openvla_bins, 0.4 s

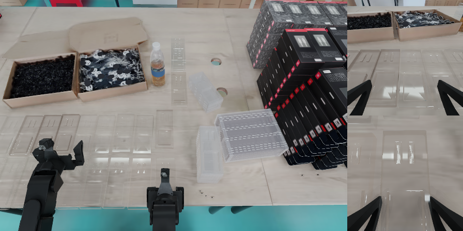R -27 259 712, -2 -6 100, 100 0 2, 70. L -381 102 732, -3 -60 80, 100 -1 4, 99. Camera 764, 2 -53 -85

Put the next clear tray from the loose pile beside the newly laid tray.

128 128 128 128 128 128 150 128 128 128 128 128 128 253
